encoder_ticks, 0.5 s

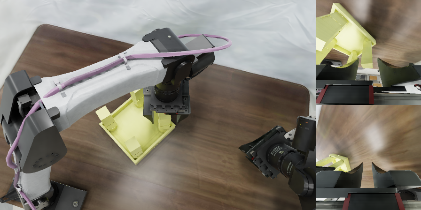R joints 4 67 41 -35 -8 39, 250 -213 87, 47 18 -86, -44 -80 -41, 28. L joints -40 119 105 -77 0 -55, 272 18 109, 0 0 -100, 26 -96 0, 62. Camera 83 -15 683, 36 10 -93, 27 -96 0
2098,2808,2512,1651,1955,2497,28,1596,3398,3246,1172,2048,1424,62

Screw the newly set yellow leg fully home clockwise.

2098,2808,2512,1651,1955,2497,28,1600,3397,3245,1172,2048,1411,58
